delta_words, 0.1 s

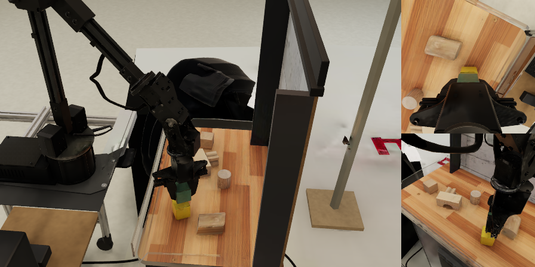R -33 544 537, 2 100 -2, -94 1 -34, 28. Camera 613, 0 61 79, 100 -1 0

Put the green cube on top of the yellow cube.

R left 2 down 12 away 1 tipleft 1 close 14
